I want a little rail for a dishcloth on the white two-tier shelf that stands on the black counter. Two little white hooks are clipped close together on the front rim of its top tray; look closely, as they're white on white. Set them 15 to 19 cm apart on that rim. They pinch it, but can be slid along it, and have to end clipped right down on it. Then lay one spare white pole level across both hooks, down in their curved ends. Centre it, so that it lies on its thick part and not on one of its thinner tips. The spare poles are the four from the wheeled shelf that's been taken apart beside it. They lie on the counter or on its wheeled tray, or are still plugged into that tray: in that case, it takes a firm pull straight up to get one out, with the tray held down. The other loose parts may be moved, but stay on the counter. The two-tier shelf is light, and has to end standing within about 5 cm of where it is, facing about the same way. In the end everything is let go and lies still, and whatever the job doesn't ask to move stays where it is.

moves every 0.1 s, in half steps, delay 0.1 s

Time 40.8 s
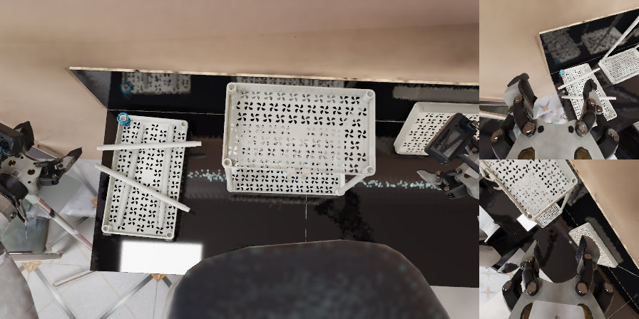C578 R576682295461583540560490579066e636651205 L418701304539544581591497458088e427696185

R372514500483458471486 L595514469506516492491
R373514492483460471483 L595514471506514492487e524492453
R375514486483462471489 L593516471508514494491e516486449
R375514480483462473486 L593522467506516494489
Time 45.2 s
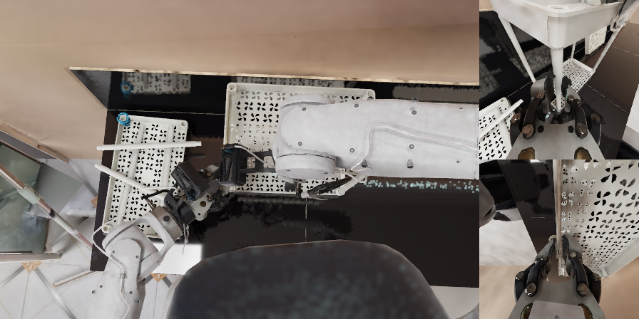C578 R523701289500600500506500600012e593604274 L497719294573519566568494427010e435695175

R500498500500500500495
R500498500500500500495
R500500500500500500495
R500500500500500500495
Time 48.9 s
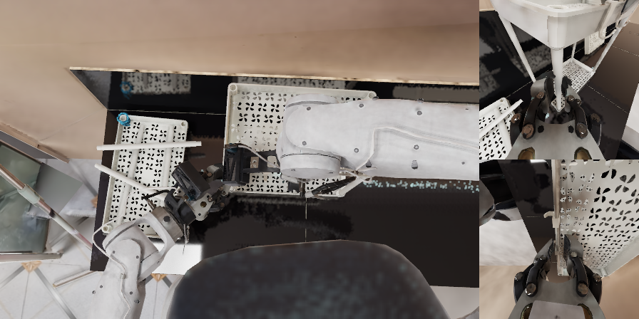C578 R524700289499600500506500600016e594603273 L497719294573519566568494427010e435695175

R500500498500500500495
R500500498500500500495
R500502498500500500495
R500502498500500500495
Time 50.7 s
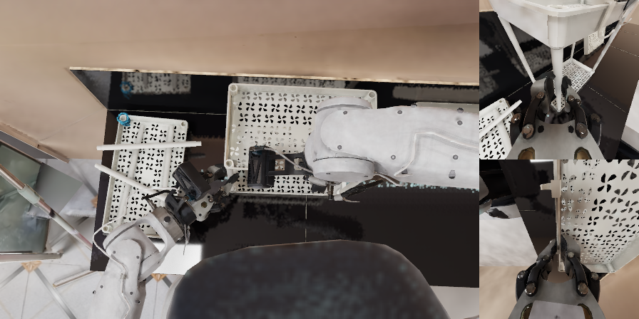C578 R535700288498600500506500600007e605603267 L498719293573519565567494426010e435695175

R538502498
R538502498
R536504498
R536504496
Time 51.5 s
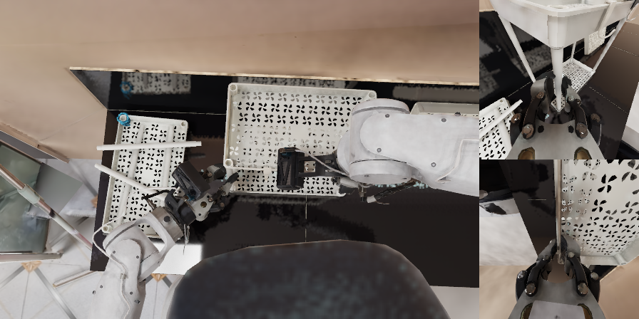C578 R546700287498600500506500600007e614605261 L497719294573519566568494427010e435695175

R524502499500500498514
R510502500500500500513
R500500498500500500509
hold
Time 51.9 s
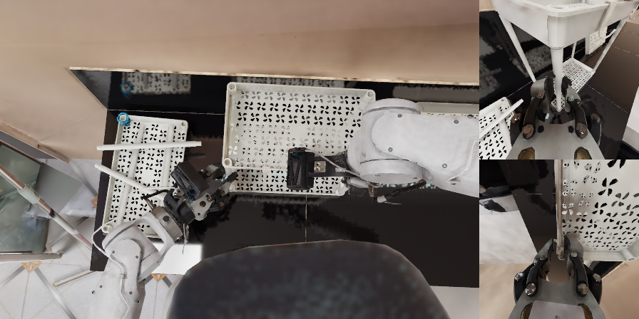C578 R550701287500600500507500600019e617606259 L497719294573519566568494427010e435695175

hold
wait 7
R500476500 L500500500500500500525
R500452500 L500500500500500500525
R510438506502500504505 L477494481500502500521
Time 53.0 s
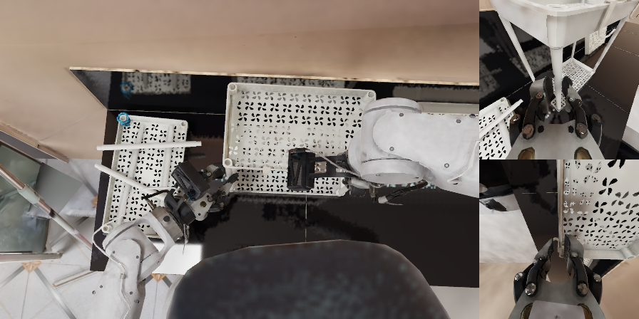C578 R550697286500600499506501600019e618605256 L497719294573519566568494427030e434695174

R522438509502500508505 L454490462500502502506
R543454510503500512505e551506435 L442496467499512518500
R559468509503502516500e560524425 L445504475496524534500e405474519
R570478507501504516500 L450504494498528540500e390474549
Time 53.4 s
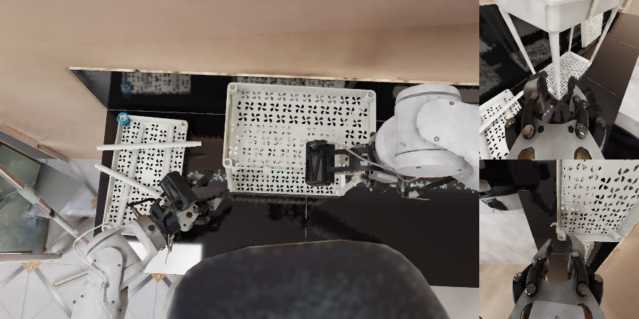C578 R556688287495600500505501600025e625606248 L489720287575527560563497422035e427692172

R570480509501502516500 L460506502500532542500
R569482509503502518500 L466506504498532540500
R569482511503504518500 L464504506498530540500e418466576
R567480509501504518500e531580438 L464504506500530540500e416456582
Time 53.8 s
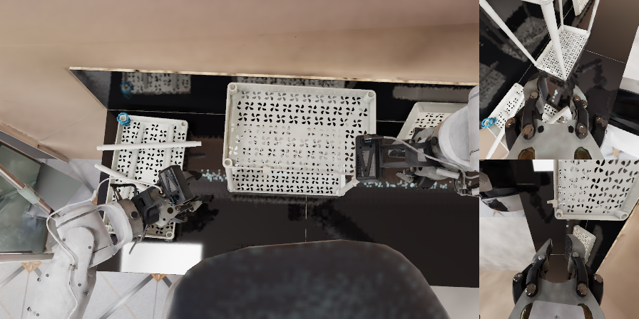C578 R571684288484599500504500600026e636618234 L481723286575551542543510410035e410687183

R567480509501504518500e519544441 L460510506500532542500
R555482509503502516505 L460510504498532540500
R549482510503502514505 L456510508498530540500e452454580
R532486508502502510500e502476468 L456510508498530540500e454448582
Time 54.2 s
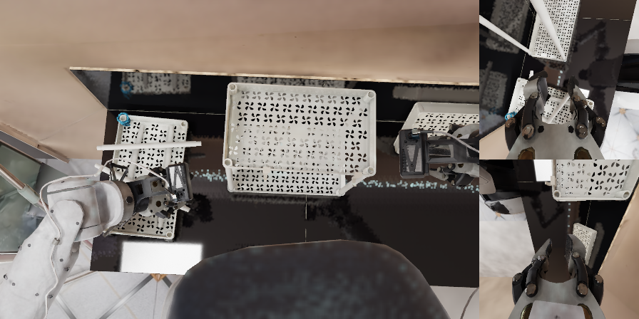C578 R581681289475597500505501600028e640627224 L473726285565572524517517403035e398679198

R518490507e499466480 L450512506496532540500
R508498502 L452512506496532540500
R504502500 L446514509498530542500
R502504500e494468496 L446514507498532542500
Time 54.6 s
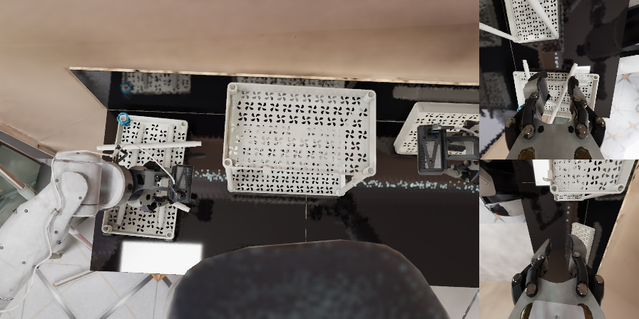C578 R584679290472596501506500600030e640622220 L463731285542590507488513402035e389664217

Re492458494 L444512507498532542500e484388593
R506502500 L446510507498530538500
R500502500 L446510509498526536500
L462508508497520528500
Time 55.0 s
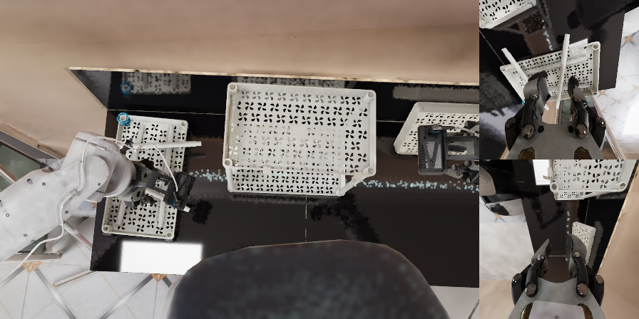C578 R584680290472596501506501600030e639617220 L452734284517599498465504406035e387647232

Re490462496 L476502507499516520500
Re490462496 L490500504500508508500
R504502498 L498498502
hold
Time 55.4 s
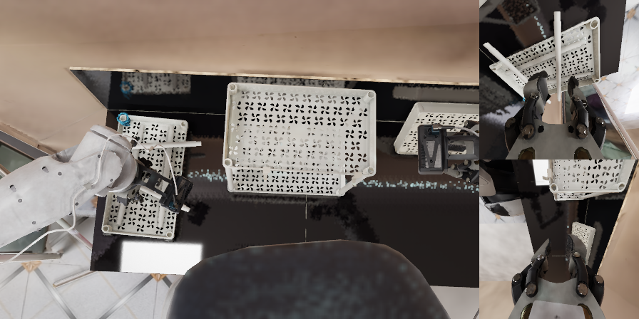C578 R585680290472596501506500600030e638615219 L448735285508600496458500409035e389640239

L502498502
L504498502
L504498502
hold
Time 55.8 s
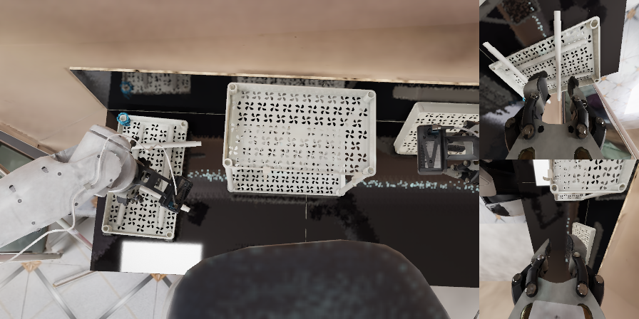C578 R584680290472596501506501600030e638614219 L448735285508600497459500409035e389640239

hold
hold
hold
L488526507502500508495
L475554513507500514495
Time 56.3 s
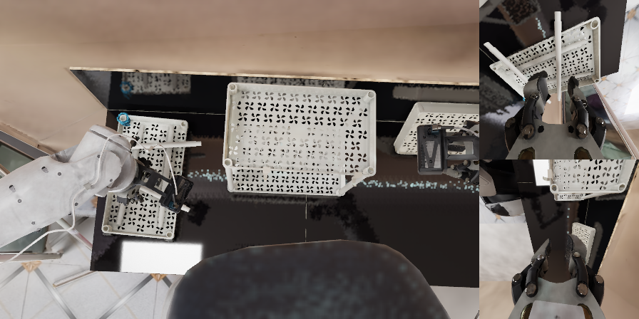C578 R584680290472596501506501600030e638614219 L448735286508600497459501409035e389640239

L470572507505500514493
L478572501503500512500e521512525
L488560499500500506495e521500527
L492544498
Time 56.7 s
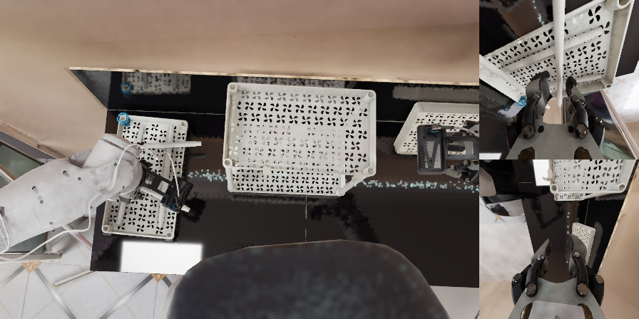C578 R584680290472596501506500600030e638614219 L444749287500600501458501409027e392644242

L492522502500500502484
L498510498500500502484
L498504498500500502487
L498504498498500500491
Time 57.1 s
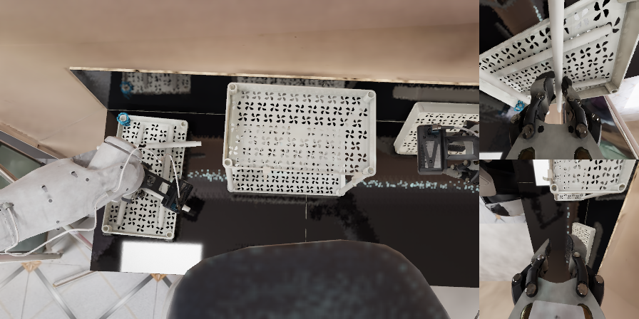C578 R584680290472596501506500600030e638614219 L443752288499600502458501409010e394644244

L500502498498500500492
L498502498500500500495
L498502496500500500495
L498502496
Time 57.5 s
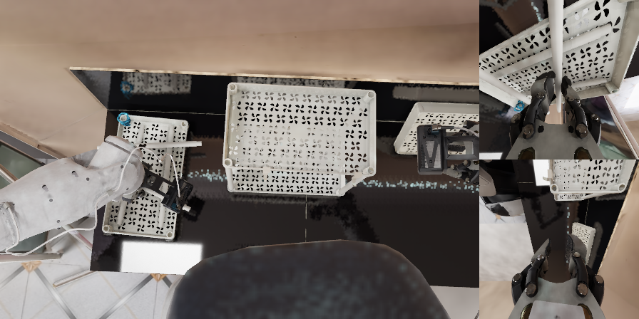C578 R584680290472596501506500600030e638614219 L444752288499600502458501409010e394644244

hold
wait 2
L500474498
L500444498
L510404506504490500491
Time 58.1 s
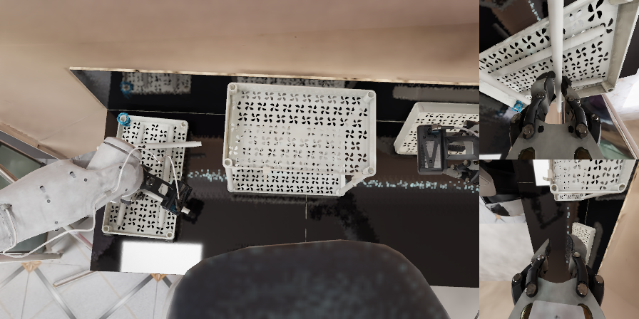C578 R584680290472596501506500600030e638614219 L443748286499600500459499409010e392641243

L518380507508482500491e479434485
L524368507512478497491e481428483
L524364505512476497491
L530366503512476497491
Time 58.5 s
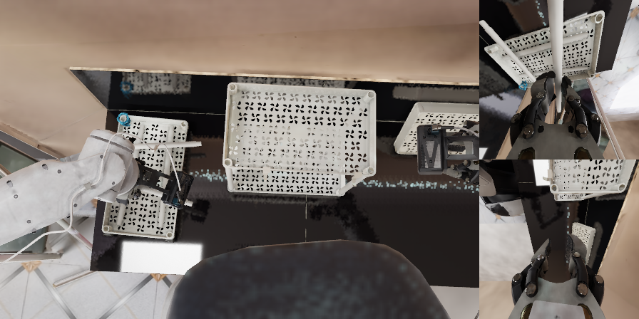C578 R584680290472596501506500600030e638614219 L447724285499600503475502403010e389630240

L538366504514476497491
L560378503516478499491
L578388504518482499491
L604414501518490497491
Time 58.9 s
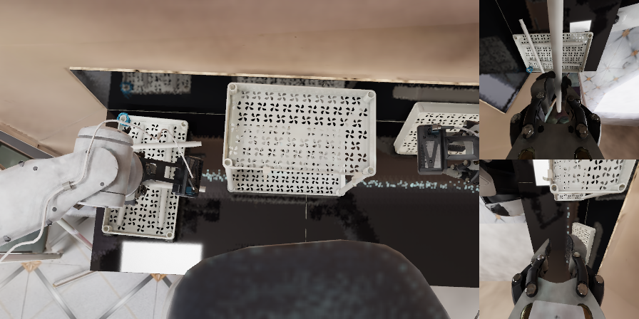C578 R584680290472596501506500600030e638614219 L458701284499599510493510401010e392620242

L616434502520492497491
L628462500518498499491
L632478500518502499491
L630488500516504499491e616462572
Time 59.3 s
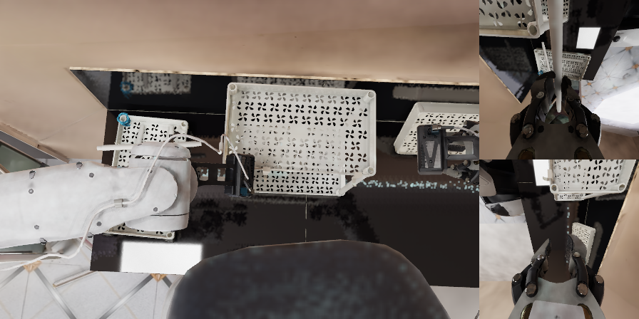C578 R584680290472596501506500600030e638614219 L479693284499598521498521402010e404614253

L628492500516504499491e625458560
L620494504518502501491
L618498502516502499491
L614500502514502499491
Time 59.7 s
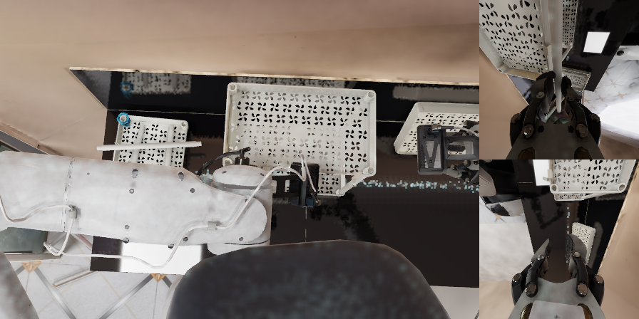C578 R584680290472596501506500600030e638614219 L506693284499594533497533406010e431608265

L610502501514502499491e623478512
L604504501514502499491e618474500
L596502507516502499491
L576502504510500500491
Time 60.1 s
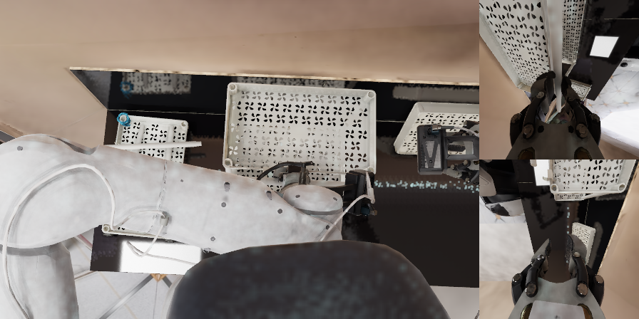C578 R584680290472596501506500600030e638614219 L527694284500591541497541409010e452606268

L560502501508500500491
L532498502e536488490
L512498499e514484491
L500494506
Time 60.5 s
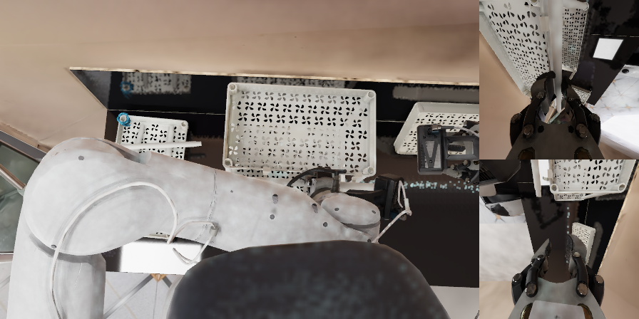C578 R584680290472596501506500600030e638614219 L534695284500590544497544410010e461606267

L502496502
L504496500
L504496500
L502498502
L502498502
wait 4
L498514504504500500491
L496530506510500500491
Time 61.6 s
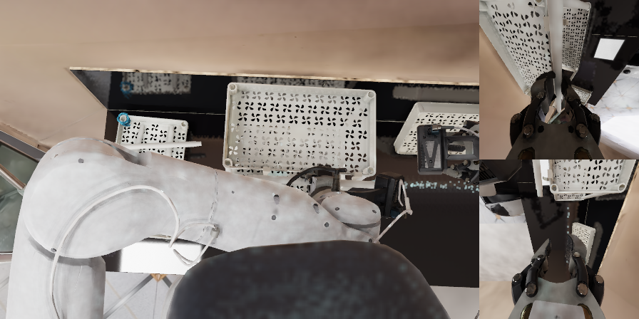C578 R584680290472596501506500600030e638614219 L534694285500589545497545411010e462605266

L494536504508500500491
L494534500506502502491
L496526502
L498524500502500500491
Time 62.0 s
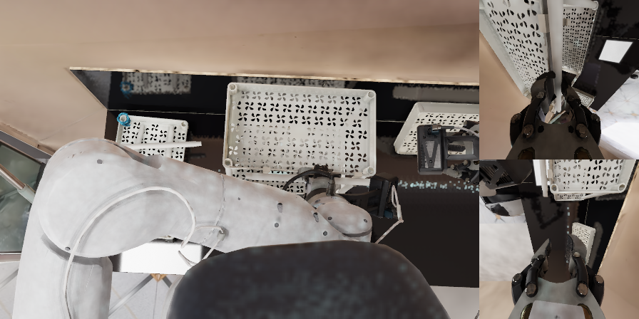C578 R584680290472596501506500600030e638614219 L534700287501586550497550414010e464607266

L498514500
L498508498
hold
hold
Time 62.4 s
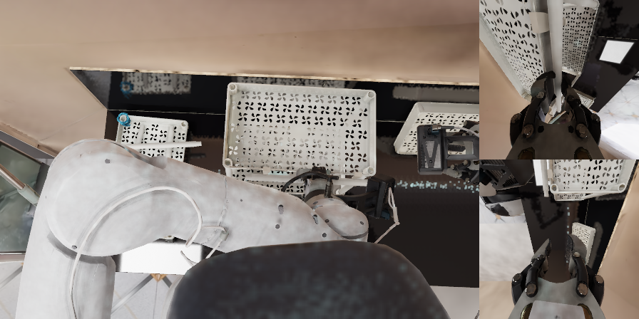C578 R584680290472596501506500600030e638614219 L534702287501586551498551414010e465608267

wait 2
L500504496500502502514
L500504496
hold
L498500500500500500495
L498500500500500500493
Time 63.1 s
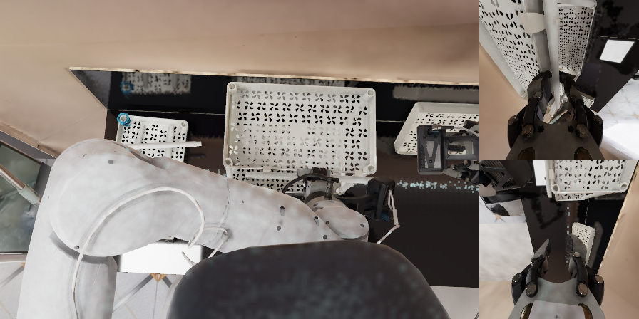C578 R584680290472596501506500600030e638614219 L534702286501586551497551414021e465608266

L500500500500500500495
hold
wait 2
L500484496496500500500
L500466492492500500500
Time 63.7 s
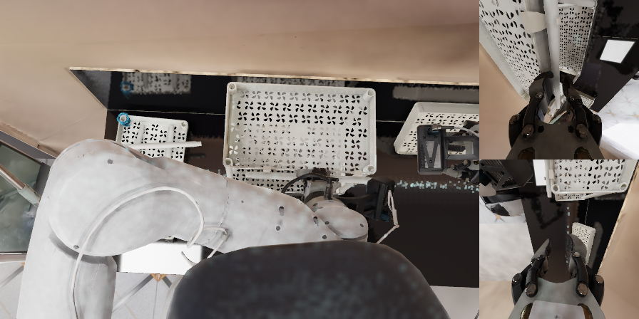C578 R584680290472596501506500600030e638614219 L533702285500587550496550413016e463607267

L502438490482500499509
L501422486474500499509
L504424494476498499511
L504438496480498499507e485464489
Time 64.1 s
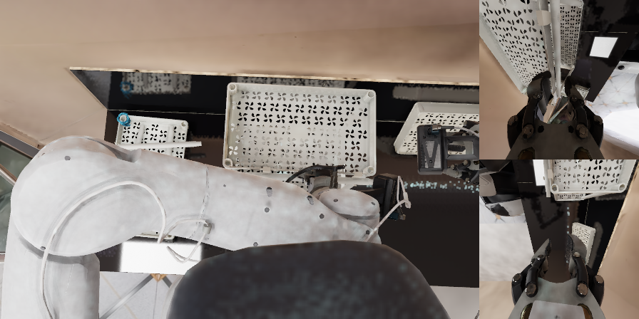C578 R584680290472596501506500600030e638614219 L533691282499593537495537407025e459604266

L504464500490498498500e495470488
L502482508
L500496502
hold
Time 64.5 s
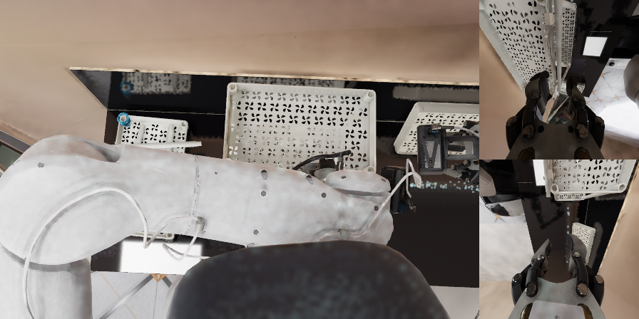C578 R584680290472596501506500600030e638614219 L533686282499595530496530405030e458601265

hold
hold
hold
hold
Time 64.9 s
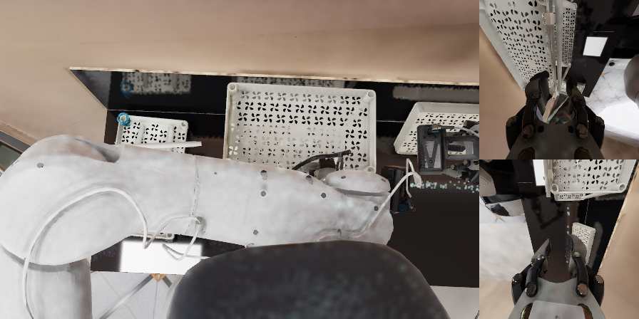C578 R584680290472596501506500600030e638614219 L533685282499595531496531405030e458600265

hold
hold
hold
hold
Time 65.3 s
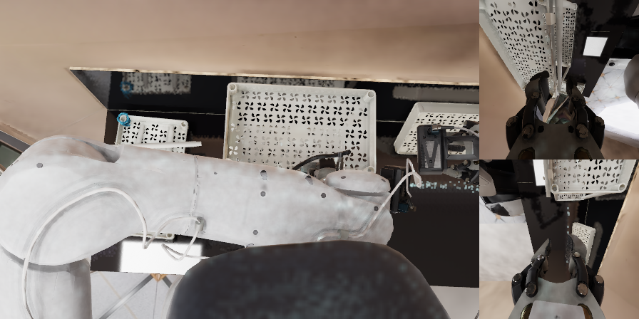C578 R584680290472596501506500600030e638614219 L533685282499595531497531405030e458600265

hold
hold
hold
hold
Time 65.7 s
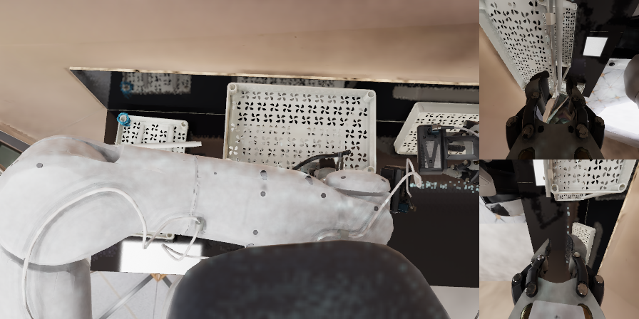C578 R584680290472596501506500600030e638614219 L533685282499595531497531405030e458600265

done
